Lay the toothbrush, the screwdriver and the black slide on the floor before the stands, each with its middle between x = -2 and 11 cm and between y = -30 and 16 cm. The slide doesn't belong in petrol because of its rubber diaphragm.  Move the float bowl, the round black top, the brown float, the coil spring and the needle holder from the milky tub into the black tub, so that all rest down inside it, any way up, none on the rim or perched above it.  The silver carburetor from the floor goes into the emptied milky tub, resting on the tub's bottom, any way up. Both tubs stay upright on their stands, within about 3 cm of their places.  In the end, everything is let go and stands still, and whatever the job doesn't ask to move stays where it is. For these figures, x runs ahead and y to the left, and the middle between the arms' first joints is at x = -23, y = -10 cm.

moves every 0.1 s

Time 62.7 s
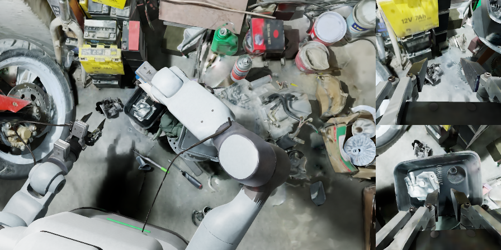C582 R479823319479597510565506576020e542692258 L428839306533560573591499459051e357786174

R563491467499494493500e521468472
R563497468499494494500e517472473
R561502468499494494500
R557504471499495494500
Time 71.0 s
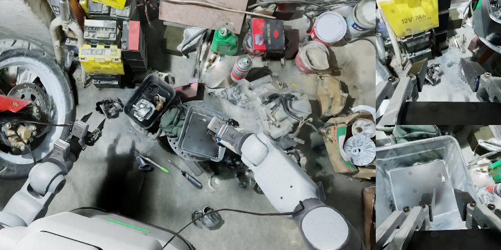C582 R527829298466587535550485585030e577692220 L428839306533560573591499459051e357786174

R494514506500501500489
R490523510500501500492
R488529513500502500500
R489528511e497525521
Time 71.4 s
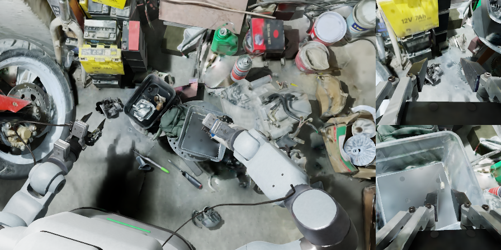C582 R523838302467587536552485584021e575698228 L428839306533560573591499459051e357786174

R491524509e498523515
R494517507
R496512505
R498506503
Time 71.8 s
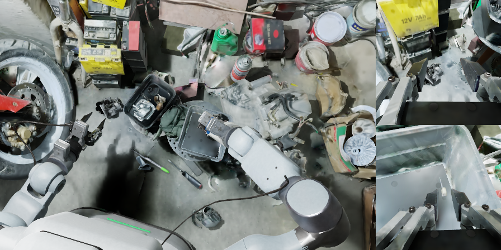C582 R520844305467587536552485584021e574704233 L428839306533560573591499459051e357786174

R500502501
hold
hold
R500501500500500500480
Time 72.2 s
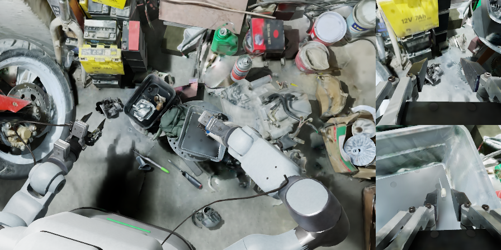C582 R520844305467587536552485584017e574705233 L428839306533560573591499459051e357786174

R500501500500500500480
R500500500500500500488
R500500500500500500494
R500500500500500500494
R500500500500500500494
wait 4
R500490499
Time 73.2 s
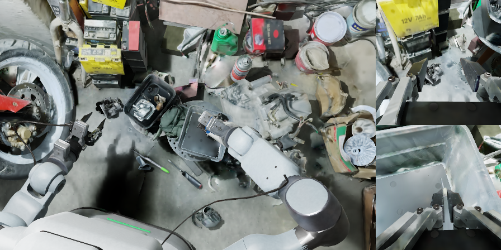C582 R520844305467587536552485584007e574704232 L428839306533560573591499459051e357786174

R500481498
R500464497
R500453495
R491453502497507501494e507481476
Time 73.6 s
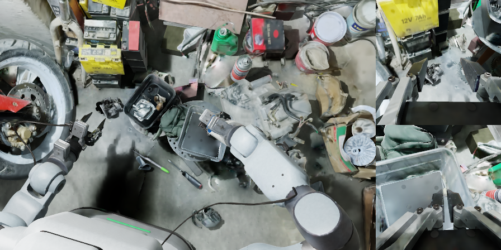C582 R521830304468588536554486583007e575696227 L428839306533560573591499459051e357786174

R482459507493514501494e502488488
R471473513488520501494
R469486518485526501494
R468495519484527501494
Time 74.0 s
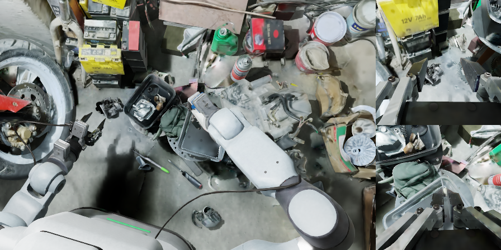C582 R511821309477594527580502561007e570693232 L428839306533560573591499459051e357786174

R470498520485528500494
R469498523487529498494e455491547
R470499522487529497494e447487546
R473499524489530495494
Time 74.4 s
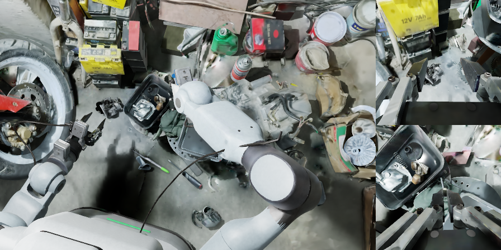C582 R498821316488598514598509519007e555694250 L428839306533560573591499459051e357786174

R474500526490531494494
R474505522490530495494e521641516
R471509517488533498494e508672511
R476522512489529500494e489637509
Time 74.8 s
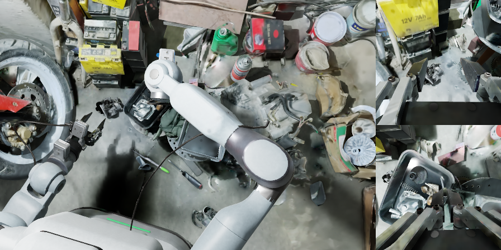C582 R490822324500600509600501491007e553718258 L428839306533560573591499459051e357786174

R484535509490523501494e476594507
R491540502494511503494
R499529503499503501494
R502520501
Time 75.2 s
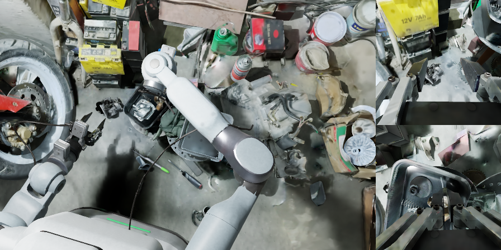C582 R486836326500600500596500471007e546744260 L428839306533560573591499459051e357786174

R501516499
R500508500
R500503500
hold
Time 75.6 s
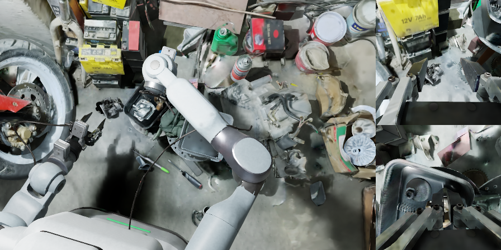C582 R486839326500600500596500471007e545745260 L428839306533560573591499459051e357786174

hold
hold
R500500500500500500514 L500505499503498500540
R500500500500500500508 L501511498506495501540
R499491499500500500506 L501526491508492503539
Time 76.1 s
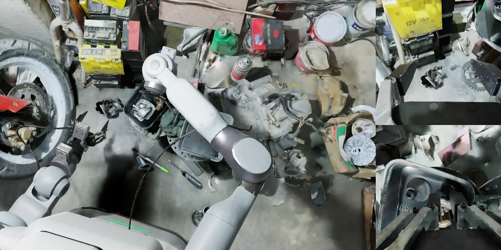C582 R486838326500600500596500471015e546745260 L428841307528554579593503465086e359786171

R499483499 L501533489510489504520e515501488
R499466499 L501545485509490509508e515507497
R500454498 L502549487510492515500
R515449492503499500500 L502543493504497520500
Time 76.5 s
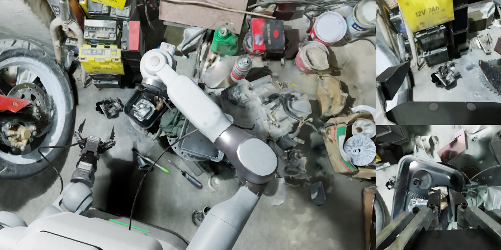C582 R487825325500600500596500471015e549740258 L427856303509544589595524479100e366789170

R529451484504499500500 L501538498498501524500e504518525
R546467476504499499500 L499521507496505524500e492516532
R551481473504497499500 L501516509493508522500
R557490470503497499500 L500510511491508519500
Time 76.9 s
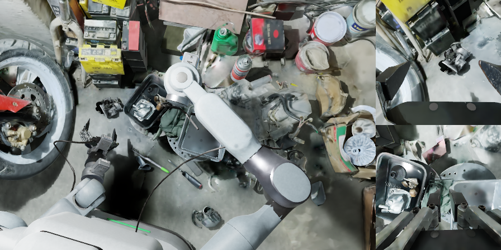C582 R506814315502600506596500473015e566737244 L425866305498553585580552469100e368795179

R557490471504498499500 L500509511490508518500
R557490471505498499500 L500506513489509516500
R557491471505498499500e536481441 L501506513488511514500
R557492470505498499500e531479438 L496507514487509511500e570511475
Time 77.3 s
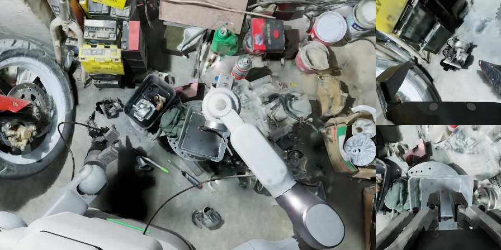C582 R531810304503599513597500475015e581730222 L427869309498564576561562450100e375800183

R558491470505498499500 L490513510483509511500e559512492
R558492470504498499500 L488517515481510507500e529515521
R564490469504498498500e497395452 L491517520482510502500
R567491467504498498500e487404454 L493519522487505495500
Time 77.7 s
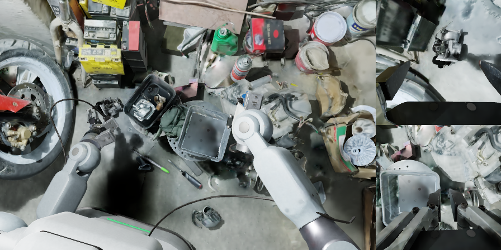C582 R548808296503598519598501480015e585706204 L425877314504582558548549427100e386805189

R572490463504500498500e483417451 L494524519490500489500e502509529
R566491465503501498500e484440455 L495521509492497490500e507505515
R556492470503501499500e487460463 L493514504495495493500
R533495482 L499507500498497496500
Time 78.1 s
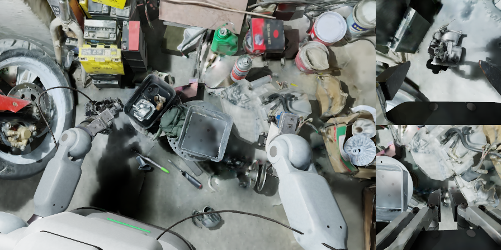C582 R569805285504597523598500481015e581685191 L424883318512586550556536425100e387807195

R517497491 L499503500
R507498497
R503499499e497494500 Le496500502
Re497495502 Le496500502
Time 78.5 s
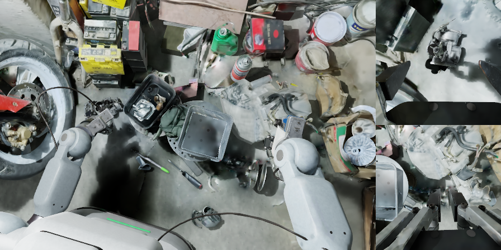C582 R572805283504597523598501480015e580684188 L424884317513586550557535425100e387807195

hold
hold
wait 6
L500508503501503500500
L499516506502506501500
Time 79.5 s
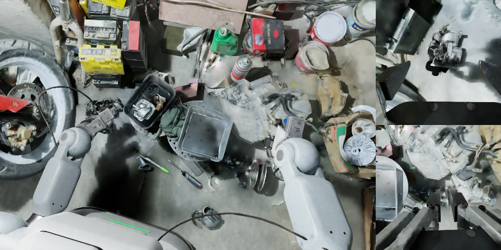C582 R572804283504597523598501480015e580683188 L424885319514585551554536424100e386807197

L499528511501507502500
L502535515501506502500
L503533515500504501500e495503524
L503529510e493502523
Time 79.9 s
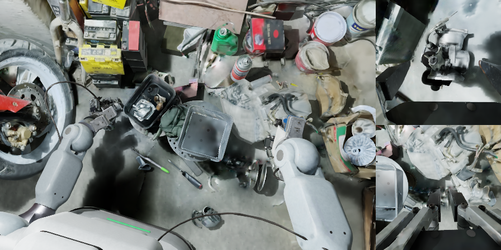C582 R572804283504597523598501480015e580683188 L425897324516584551548538421100e385808204

L501519509
L503513505
L502507503
L502503500
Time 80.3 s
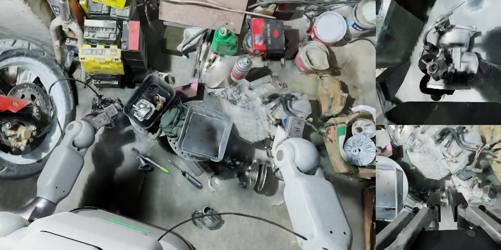C582 R572804283504597523598501480015e580683188 L425902327516585551548538421100e385809208

L502500499e496499501
L502500499
hold
hold
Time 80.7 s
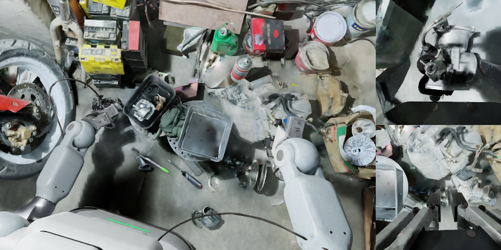C582 R572804283504597523598501480015e580683188 L425902327516585551548538421100e384809208

hold
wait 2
L501500500500500500460
L501500500500500500460
L500500500500500500460
